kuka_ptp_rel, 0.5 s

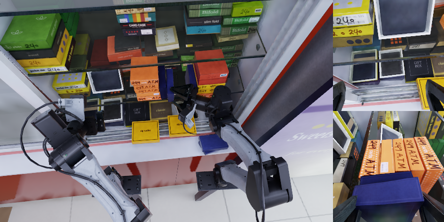R joints 12 63 33 29 -55 -90, 276 -31 282, 38 92 0, 2 0 100, 68. L joints 41 40 67 -66 34 26, 194 277 314, 85 1 -53, 0 -100 -2, 97. Camera -147 15 896, 50 -2 -87, -5 -100 -1

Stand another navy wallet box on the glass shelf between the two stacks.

R: PTP_REL {A1 0.31, A2 -0.02, A3 -1.12, A4 0.99, A5 0.34, A6 0.21}
R: GRIP(98.2)
L: GRIP(98.0)
